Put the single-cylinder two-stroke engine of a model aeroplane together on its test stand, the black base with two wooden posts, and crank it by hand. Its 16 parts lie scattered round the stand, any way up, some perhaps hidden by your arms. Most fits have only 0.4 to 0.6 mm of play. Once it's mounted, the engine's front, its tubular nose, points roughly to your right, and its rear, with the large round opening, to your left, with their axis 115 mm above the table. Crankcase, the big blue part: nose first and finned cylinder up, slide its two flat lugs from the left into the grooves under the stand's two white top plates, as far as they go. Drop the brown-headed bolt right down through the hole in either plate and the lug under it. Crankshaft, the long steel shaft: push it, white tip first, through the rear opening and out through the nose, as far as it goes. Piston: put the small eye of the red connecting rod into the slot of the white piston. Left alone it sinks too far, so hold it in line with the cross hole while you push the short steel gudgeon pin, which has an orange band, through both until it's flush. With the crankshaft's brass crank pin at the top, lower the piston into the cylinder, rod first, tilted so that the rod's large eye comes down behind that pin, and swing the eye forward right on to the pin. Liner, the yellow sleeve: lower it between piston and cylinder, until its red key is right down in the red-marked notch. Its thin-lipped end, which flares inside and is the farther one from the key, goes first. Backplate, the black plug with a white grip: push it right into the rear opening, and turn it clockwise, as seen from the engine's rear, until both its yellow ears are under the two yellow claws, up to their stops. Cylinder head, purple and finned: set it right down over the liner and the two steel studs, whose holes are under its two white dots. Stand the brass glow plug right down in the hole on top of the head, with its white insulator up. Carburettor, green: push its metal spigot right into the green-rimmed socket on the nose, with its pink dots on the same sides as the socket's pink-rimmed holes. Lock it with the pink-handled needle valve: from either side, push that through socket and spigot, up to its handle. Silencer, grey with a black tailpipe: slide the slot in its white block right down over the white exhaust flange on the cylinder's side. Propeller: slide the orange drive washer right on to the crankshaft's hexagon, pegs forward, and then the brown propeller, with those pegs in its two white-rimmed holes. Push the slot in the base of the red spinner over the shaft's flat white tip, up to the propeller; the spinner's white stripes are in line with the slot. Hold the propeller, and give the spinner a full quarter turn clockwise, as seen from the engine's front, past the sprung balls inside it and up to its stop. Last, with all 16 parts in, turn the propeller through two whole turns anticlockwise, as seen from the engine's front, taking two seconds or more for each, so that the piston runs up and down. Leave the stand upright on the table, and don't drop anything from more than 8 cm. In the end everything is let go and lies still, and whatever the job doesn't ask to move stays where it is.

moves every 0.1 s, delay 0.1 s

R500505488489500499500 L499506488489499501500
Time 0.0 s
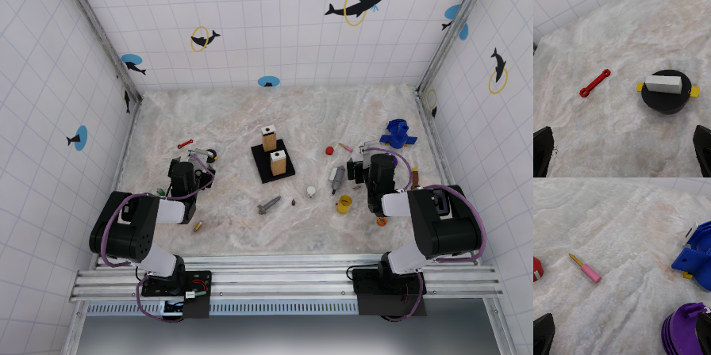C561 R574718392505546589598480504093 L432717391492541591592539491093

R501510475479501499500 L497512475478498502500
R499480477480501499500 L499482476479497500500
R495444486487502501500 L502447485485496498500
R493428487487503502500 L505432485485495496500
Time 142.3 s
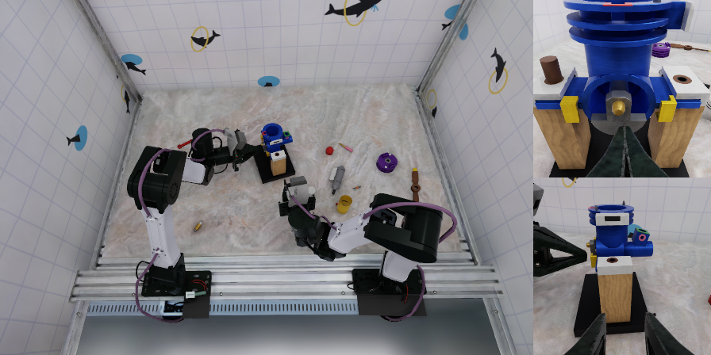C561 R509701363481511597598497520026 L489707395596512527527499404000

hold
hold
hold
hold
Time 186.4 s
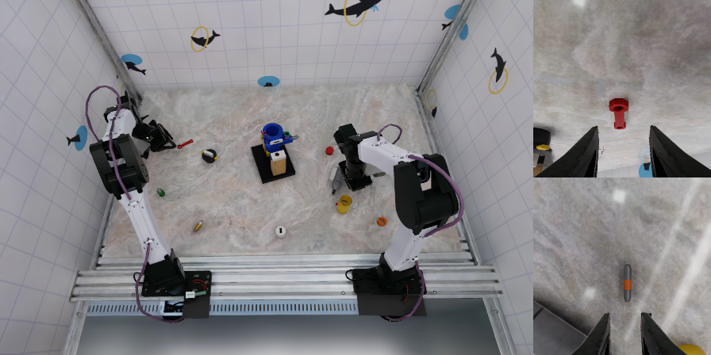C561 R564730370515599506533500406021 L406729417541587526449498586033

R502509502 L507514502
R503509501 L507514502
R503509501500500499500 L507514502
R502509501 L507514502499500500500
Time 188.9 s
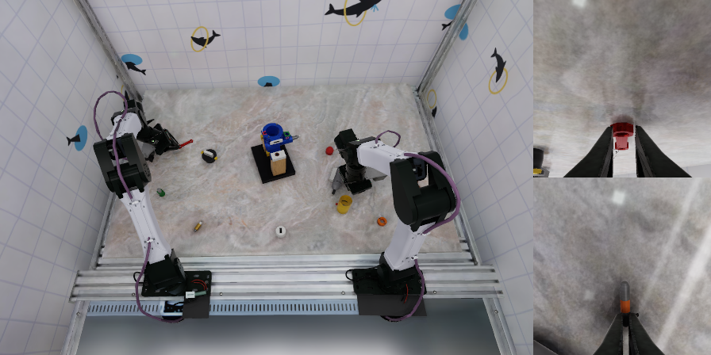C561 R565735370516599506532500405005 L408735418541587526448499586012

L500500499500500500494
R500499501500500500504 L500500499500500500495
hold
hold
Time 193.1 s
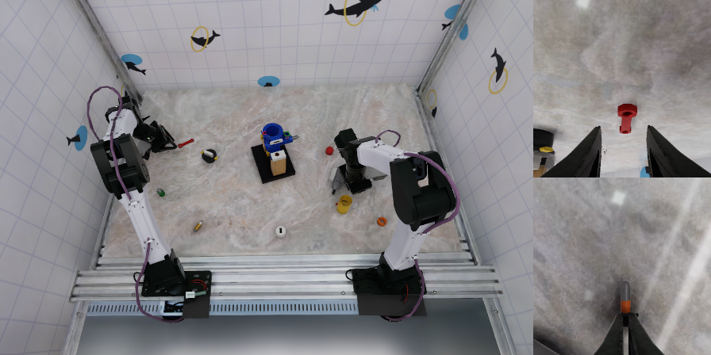C561 R565735370516599505532500405004 L406729417541588525449500586030

L500498501
L502500501
L502500501
L502500501
L502500501
L502501501
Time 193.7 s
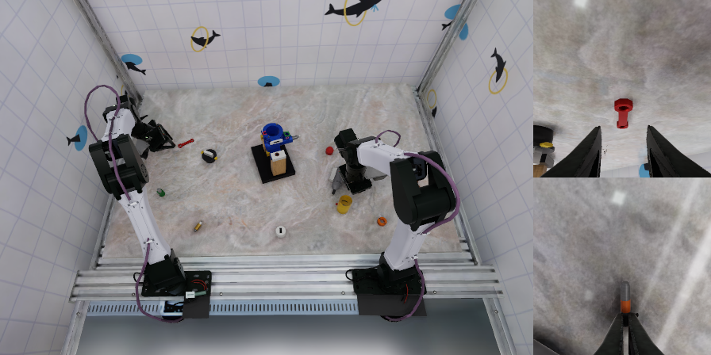C561 R565735370516599505532500405004 L406728417541587526449499586030

L502501500
L502502500
L501502500
L501502500
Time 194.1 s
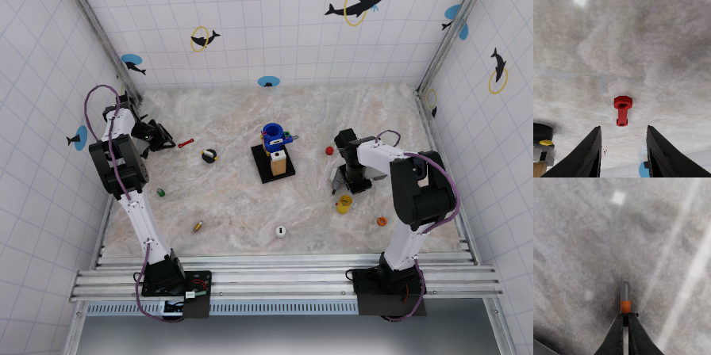C561 R565735370516599505532500405005 L406727417542587526449499586030

L501502500
L501502500
L501502500
L501502500
L501502500
L501502500
L502504501
L502507502500501501500
L502508502
L502510503
L503513504
L503513504
L504516505
L505518505500501500500
L504519505
L505522504
L505524504499501500500
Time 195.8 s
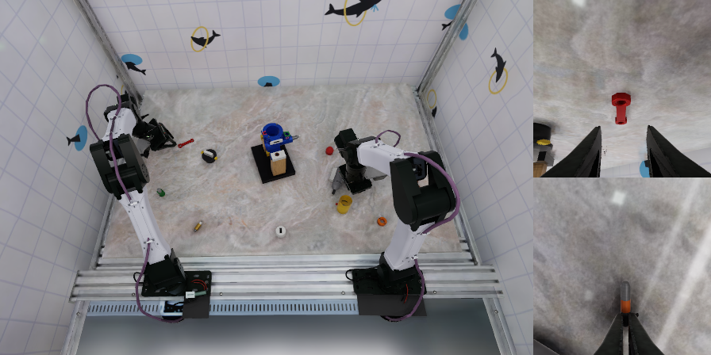C561 R565735370516599505532500405005 L407727418542587527449497586030

L506525503
L506526502
L506527501497501500500
L505529500496501499500
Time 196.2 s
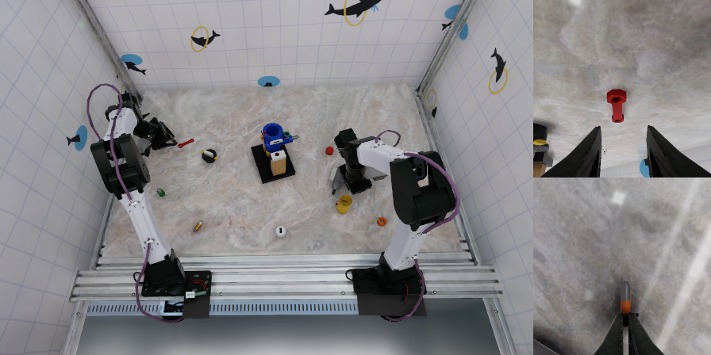C561 R565735370516599505532500405005 L407727419541587528450496587030

L505529499496500499500
L504527499497500499500
L503523500
L504523500
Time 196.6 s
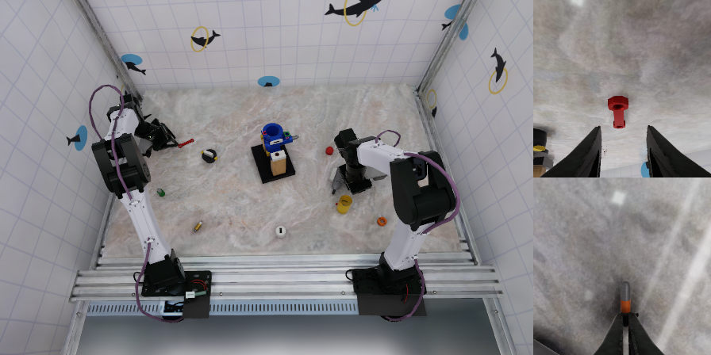C561 R565735370516599505532500405005 L408729419542587527450496587030

L504523499497500500500
L504523498497500499500
L504521498496500499500
L502515498
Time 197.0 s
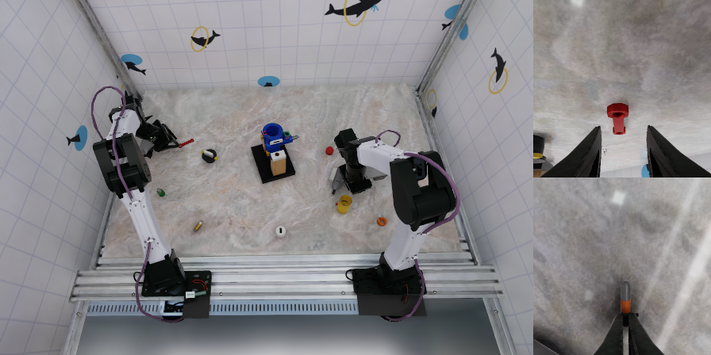C561 R565735370516599505532500405005 L408732419542587527451497587030

L500506500
hold
L499497501
L499497501
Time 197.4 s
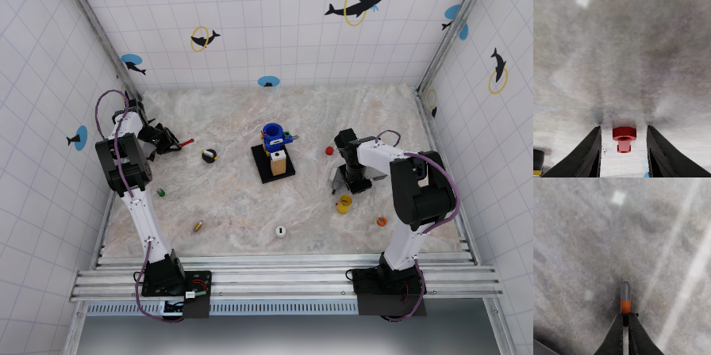C561 R565735370516599505532500405005 L409735419543587525450500587030

L499498501
L499498501
L499498501
L499498501
L499498501
L499498501
L499498501
L499498501
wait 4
L500500498500500501494
L500500498500500501494
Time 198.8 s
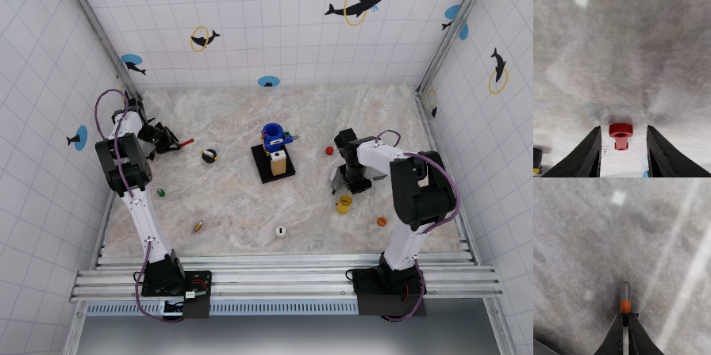C561 R565735370516599505532500405005 L409735419543587525450499587029

L500500498500500501488
L500500499500500500488
L500500498500500500489
L500500499500500500492
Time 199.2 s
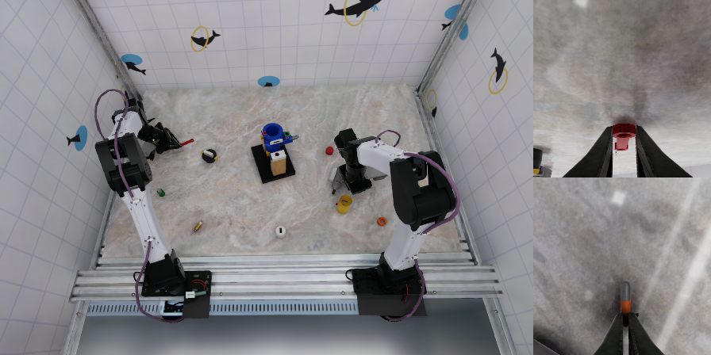C561 R565735370516599505532500405005 L409735419542587525450499587014

L500500498500500500493
L500501498500500500495
hold
hold
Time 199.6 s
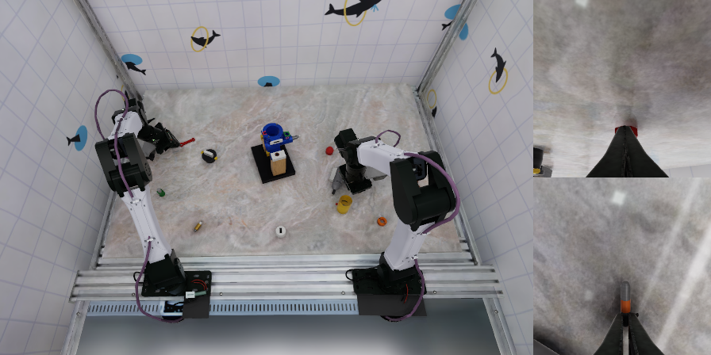C561 R565735370516599505532500405005 L409735419543587525450499587000

hold
hold
hold
hold
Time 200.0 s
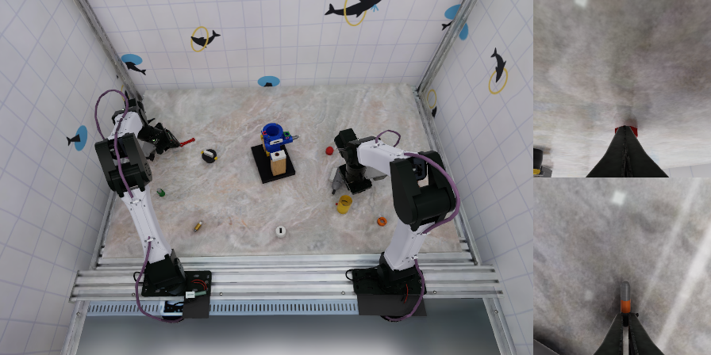C561 R565735370516599505532500405005 L409735419542587526450499587000

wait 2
L500500499499500500530
L500500499499500500530
L500499500500500500518
hold
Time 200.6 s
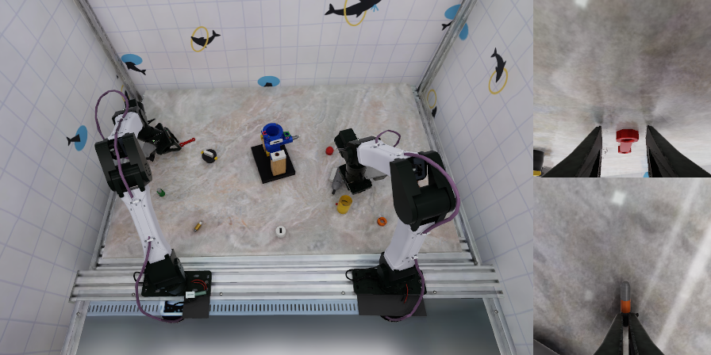C561 R565735370516599505532500405005 L409735419542587525450499587029

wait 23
L491486494500499500500
L483473488500497500500
L485474490
L487476493
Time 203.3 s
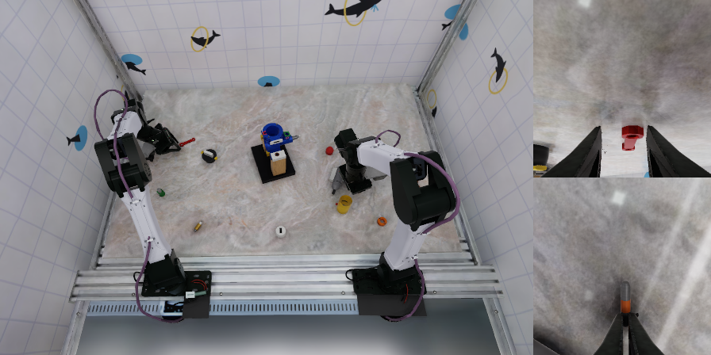C561 R565735370516599505532500405005 L408733417543587524450501586030

L491484497
L496492498
L496494498
L496494499
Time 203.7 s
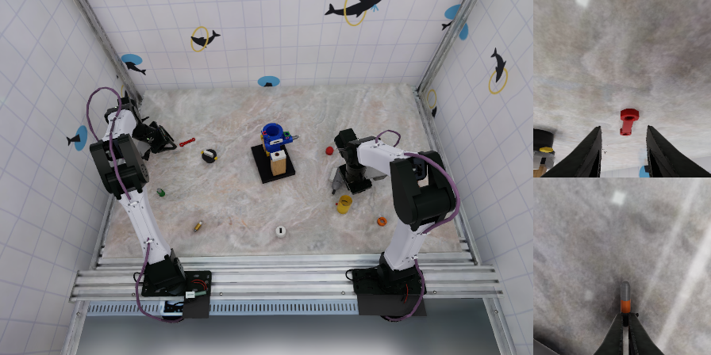C561 R565735370516599505532500405005 L406730416542587525448501586030

L496494500
L496495500
L497495500
L499497500
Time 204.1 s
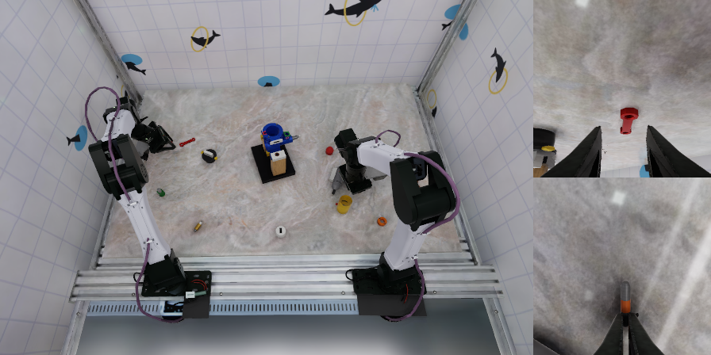C561 R565735370516599505532500405005 L405729416542587525449500586030

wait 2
L501502500
L501502500
L501502500
L501502500
L501502500
L501502500
L501502500
L501502500
L501502500
L501502500
L501502500
L501502500
hold
L502504501
L504506503500501500500
L505507504
L505509505500502500500
L505511506
L506512507
L508514508500503500500
L508516509
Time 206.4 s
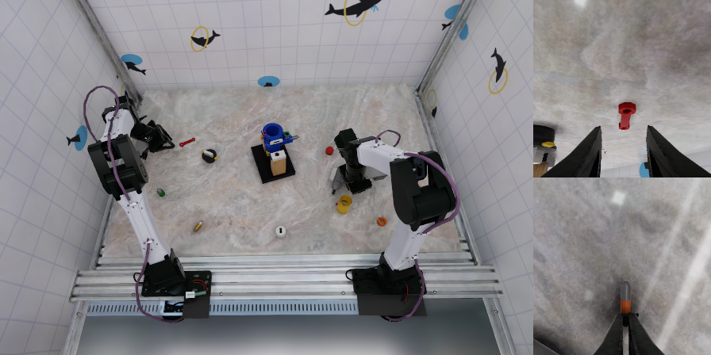C561 R565735370516599505532500405005 L406728416542587526449499586030

L508518509
L508520509
L507521510499503500500
L506521510
